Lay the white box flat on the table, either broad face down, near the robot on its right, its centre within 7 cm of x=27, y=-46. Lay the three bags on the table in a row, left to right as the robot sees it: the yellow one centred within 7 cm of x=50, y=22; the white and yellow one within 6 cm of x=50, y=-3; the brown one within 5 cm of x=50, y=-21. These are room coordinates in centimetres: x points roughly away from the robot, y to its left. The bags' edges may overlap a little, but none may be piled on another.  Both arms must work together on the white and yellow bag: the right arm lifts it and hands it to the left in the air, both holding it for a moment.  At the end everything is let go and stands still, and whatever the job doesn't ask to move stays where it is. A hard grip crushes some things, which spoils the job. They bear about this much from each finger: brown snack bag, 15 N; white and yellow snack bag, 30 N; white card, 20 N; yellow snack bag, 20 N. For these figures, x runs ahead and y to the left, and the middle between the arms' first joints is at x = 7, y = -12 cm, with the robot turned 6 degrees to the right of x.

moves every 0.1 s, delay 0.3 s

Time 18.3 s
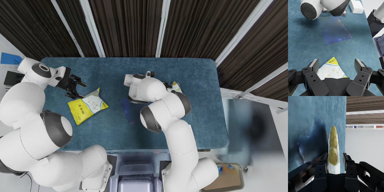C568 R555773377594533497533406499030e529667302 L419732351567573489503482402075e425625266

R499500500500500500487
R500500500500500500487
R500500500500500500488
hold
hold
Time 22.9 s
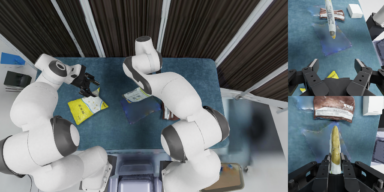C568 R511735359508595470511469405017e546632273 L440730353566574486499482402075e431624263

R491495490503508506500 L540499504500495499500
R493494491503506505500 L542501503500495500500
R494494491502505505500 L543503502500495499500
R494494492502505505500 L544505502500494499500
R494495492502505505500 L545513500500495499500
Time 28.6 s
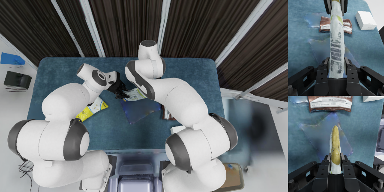C568 R508733355497597475502475403017e549629267 L483746354568573490503483401027e437625268

L499504499
L499504499
L499503499
L498503499
L498502499
L498502499
L498501499
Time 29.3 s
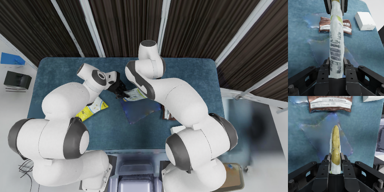C568 R508733355497597474502475403017e549629267 L483747354568572488502482402024e437625269

L497501499
L497501499
L497501499
L498501499
R500500500499500500535 L498501499
R501500500499500500535 L498501499
R501500500499500500533
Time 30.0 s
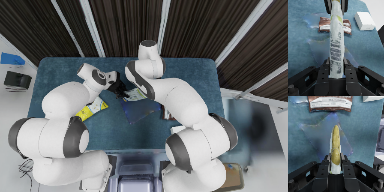C568 R508733355497597475502475403017e549629267 L483747354568572488501482402024e437625270

R501500500499500500521
R501500500500500500510
L500498500
L500498500
L500498500
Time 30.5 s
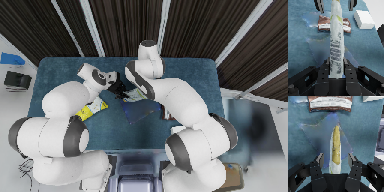C568 R508733355497597474502475403052e549629267 L482748353568572487501482402024e436625270

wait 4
R501493502 L499498499
R501486504 L499497499
R504472508500500500507 L497496500
R507459509499500500507 L496494500
R507463507499500499506 L496494500
R518472503501499499505 L494492499
R529484498503497499505 L493491498
R540501492504496498509 L493493497497497499500
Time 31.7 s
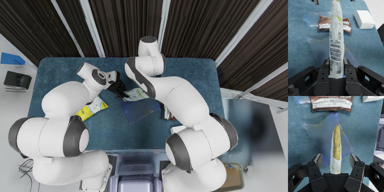C568 R508726358497597475502475403059e549628266 L482747354567573487500482402024e436625270

R547512487505495498500 L493494495496495498500
R550521484506495497500 L493496494495493498500
R550525481507495496500 L494499493493490496500
R550525480507494496500 L494502491491488495500
R549523480508494496500 L496505489489486494500
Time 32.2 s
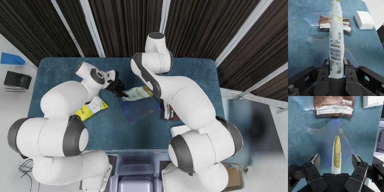C568 R516725359495597478503478403067e552627264 L480747354568572487502480402024e436625270

R549522481508494496508 L497507489489484493500
R550522481508494496508 L498508490488483492500
R549522481508493496507 L499509491488483492500
R549522481508493496505 L498509491488484492500
R548522481507493496505 L498510492488484492500
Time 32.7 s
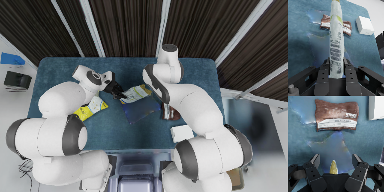C568 R532735356496599484506485401072e555625258 L478748352572568488514469406024e435625270

R547521481507493496500 L499509493489484492500
R546522481507494496500 L499509493489483492500
R545522482507494496500 L499509493488483492500
R544522482507494496500 L498509492488483492500
R541525482506494496505 L498509493488483492500
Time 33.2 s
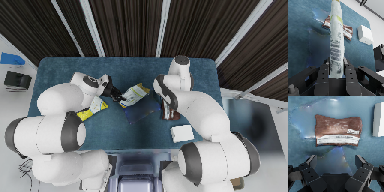C568 R548745353497600492509492401080e558624255 L477752349578562492527455415024e433626272

R539528483504494497505 L497509493488483492500
R536529484503494497500 L498509493489483492500
R534534487502495497500 L498508493489483492500
R532539490501495497500 L498508493489483492500
R531543492500496497500 L497508493489483492500
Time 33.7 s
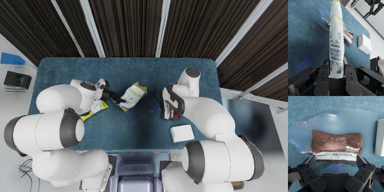C568 R563755349498600499511499401085e560624255 L475755347583556497537442427024e432627274

R530546493500496498500 L496509493488482492500
R530547493500496498500 L496510493487481492500
R526542494500497499500 L497509494489483493500
R521535495 L496510493488481492500
R516529497 L496511493486479491500
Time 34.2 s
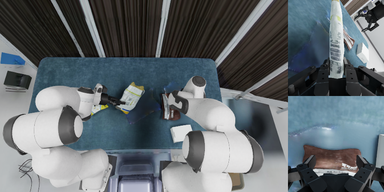C568 R574768345500600501513501401085e562626261 L474759344586550505544430444024e430627276

R510518499 L494513491484477491500
R505511501 L493514490484477490500
R502505503 L493514490484476490500
R500503504 L493514491484476490500
R500502504 L494516491485478491500
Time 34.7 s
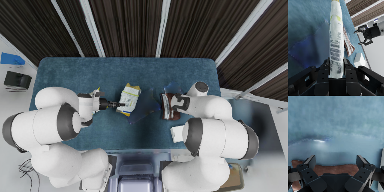C568 R581779343500600500513500401085e563630270 L473763341588545515548419466024e428629279

R500502504 L494518492486480492500
R500502504 L495514495490485494500
R500502504 L497514498494489496500
R500502504 L497513500497491497500
R500502503 L498512501498493497500
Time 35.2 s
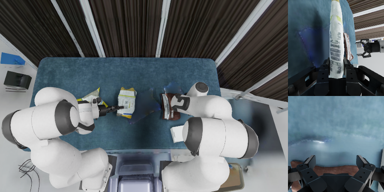C568 R582779343500600500513500401085e564630271 L471769338587541528544411493024e425631282

R500503503 L498513502499494498500
R500503502 L498512503500494498500
R500503501 L498512505501494499500
R500503501 L497513506502495499500
R500502501 L497512506502496500500
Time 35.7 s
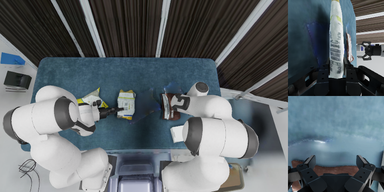C568 R582779343500600501515501401085e564630271 L471773336587540530542409501024e423633286

R500502501 L497510505503496500500
R500502501 L497508505503496500500
R500502501 L497507504503496500500
R500502501 L497505504503496500500
R500502501 L497505505503496500500
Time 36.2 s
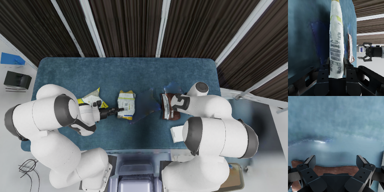C568 R582779343500600501515501401085e564630271 L471775336587540530541409503024e422635289

R499502501 L498504505503496500500
L498504505503496500500
L498504504503496500500
L498504504503496500500
L498504504503496500500
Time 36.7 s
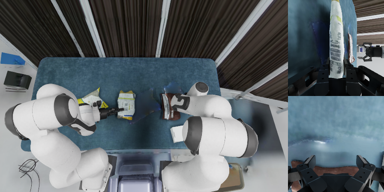C568 R582780343500600501516501401085e564630271 L471775336587540530541409503024e421635290

L498504504503496500500
L498504504503496500500
L498504502503497500500
L499503501
hold
hold
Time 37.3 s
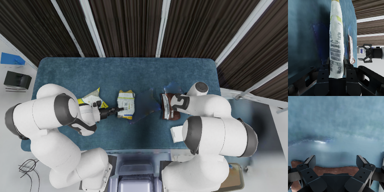C568 R582780344500600500516500401085e564630272 L470776337586539532541409502024e421635290

L501498501
L501498501
L501498501
L501498501
L501498501
L501498501
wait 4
R500504500 L500499500500500500534
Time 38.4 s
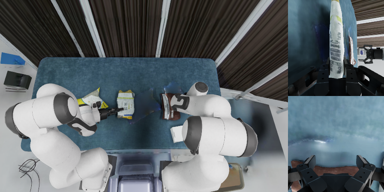C568 R581780344500600501516500401085e563630272 L470777337586539534541409502024e420636291

R500508500 L500499500500500500534
R500516500 L500500500500500500533
R499525499 L499500500500500501521
R496526499 L499500499500500501509
R494525500
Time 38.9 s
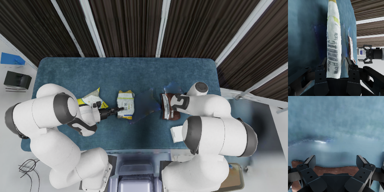C568 R582780344500600501515501401085e563631272 L470777338586538534540409501043e420636291

R490518502 L494500497499500503500
R486512505 L488499495498500505500
R479507508 L474497490496500511500
R473504510 L461494486494501516500
R477503508 L466491485494501514500
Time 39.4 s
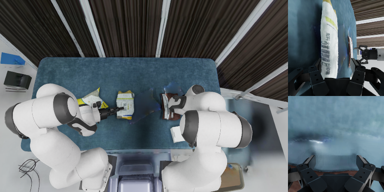C568 R579788343500600501515500401085e563634278 L470777338586539534541409501058e420636290

R471503509 L467475485494503514506
R467503509 L469464486494506514506
R474504507 L476468487494505512505
R473504507 L482460492495506511510
R474504507 L488456493496507509509
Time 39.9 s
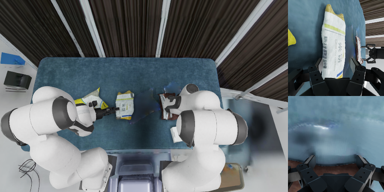C568 R571788345500600501516501401085e560634279 L461776336580550532552415504061e422632284

R473505507 L491453494496509509509
R469505507 L493449497496509508508
R466505508 L494446498496509508509
R469505507 L495451499497508507508
R465505507 L495459500497506507500
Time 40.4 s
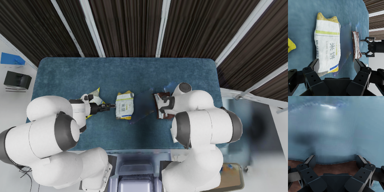C568 R560788348500600502516502401085e556635280 L455762337577559522561421501073e431624266

R462505508 L495467499497505506500
R459506508497501499500 L495479496496504505500
R457506508497501499500 L496488494496502504500
R463506507497500499500 L496493493496501503500
R469506506497500499500 L496496493496500503500
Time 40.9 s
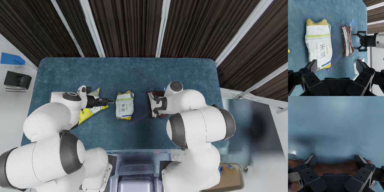C568 R548788350499600503515503401085e552635280 L454748339576563516564423496082e436622253

R482503503497500498500 L496496493496500503500
R492500501497500498500 L496496493497500503500
R503487499497500498500 L496496493497500503500
R512475497497500498500 L496496493497500503500
R516461496 L496496493497500503500
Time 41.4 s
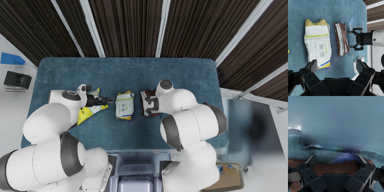C568 R535788353499600502515503401085e547636281 L454747340576563515565424495082e437622252

R519448495 L496496493497500503500
R518443493 L497495494497500502500
R517443492 L500495495
R516449489 L502497496
R515458487 L503499497
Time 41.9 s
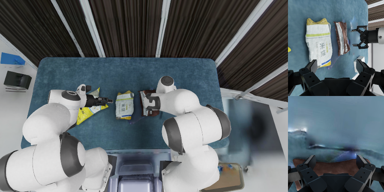C568 R537781354499600501514501401085e548634277 L453747339575565514566425496082e437622252

R515466486499499497500 L503501496
R514473486499500497500 L502501496
R513479486499500497500 L502501496
R513482487499500497500 L502501496
R513483487499500496500 L502501496
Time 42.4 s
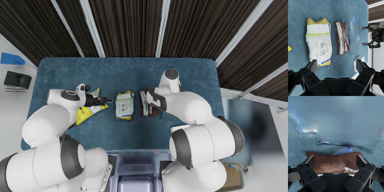C568 R539765355497600501515501401085e553628266 L453746339575565513566425497082e438622250

R514483487498500496500 L502501496
R514482487498500496500 L502501497
R514482488499500497500 L502501497
R513483489499500497500
R513486489499500496500
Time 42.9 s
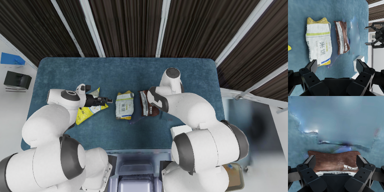C568 R539761354497600501515501401085e554627263 L453746338575565513566425497082e437622250

R512490489499499496500
R512492489499499496500
R512493489499500496500
R512493489499500496500
R512493489499500497500
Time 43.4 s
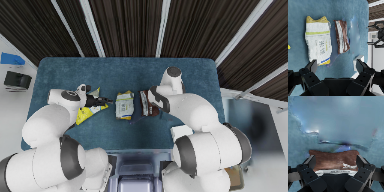C568 R540759354497600501515502401085e555626261 L454746338575565512566425498082e438622250

R512493489499500497500
R511493489499500497500
R511493489499500497500
R511493489499500497500
R511493489499500497500
R511493489499500497500
R510493490499500497500
R507494492
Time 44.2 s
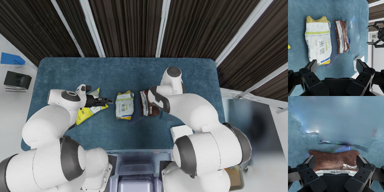C568 R540759354498600501515502401085e555626261 L454746338575565513566425497082e438622249

R503496495
R501498497
hold
hold
hold
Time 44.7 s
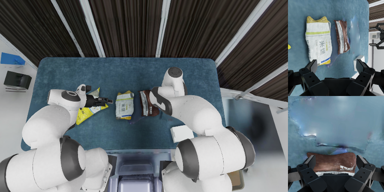C568 R543757352500600501515501401085e556625258 L454746338575565513566425498082e438622249

hold
hold
hold
hold
hold
hold
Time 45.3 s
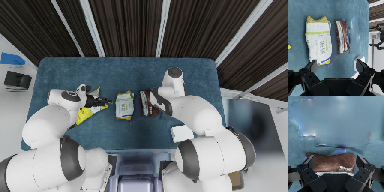C568 R543757352500600500515500401085e556625258 L454746338575565513566425498082e438622249

hold
hold
hold
hold
hold
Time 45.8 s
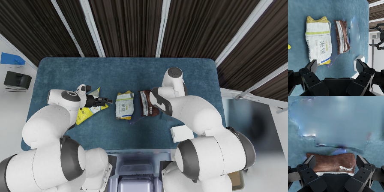C568 R543757352500600500515500401085e556625258 L454746338575565513566425498082e438622249

done
